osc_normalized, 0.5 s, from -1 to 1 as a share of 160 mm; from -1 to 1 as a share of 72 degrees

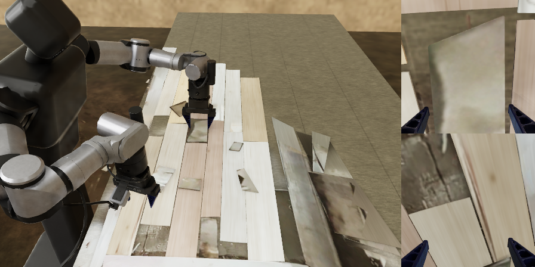R 314 -195 96, 0 0 -100, -96 27 0, 77. L 450 327 21, 0 0 -100, 100 -3 0, 78. Camera 565 -887 875, -7 80 -59, 100 8 -1

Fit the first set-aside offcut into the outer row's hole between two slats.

[0.000, 0.000, 0.000, 0.000, 0.000, 0.000, -0.46, -0.192, -0.535, 0.295, 0.001, 0.002, -0.050, -0.61]
